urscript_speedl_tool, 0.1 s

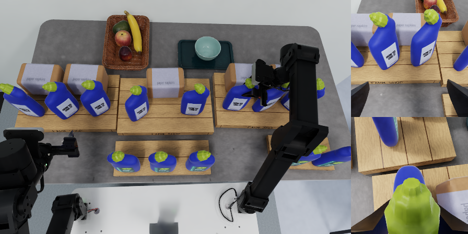R 301 749 411, -54 84 7, 14 1 99, 37. L -300 639 194, -2 62 78, 100 1 2, 87. Camera 932, 5 93 37, 100 -6 0

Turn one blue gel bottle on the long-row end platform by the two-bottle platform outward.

speedl(in_tool([0.026, -0.002, -0.021, -0.02, 0.04, 0.02]), a=5) # right
rq_move(255) # right
speedl(in_tool([0.000, 0.000, 0.000, 0.00, 0.00, 0.00]), a=5) # left
rq_move(0) # left
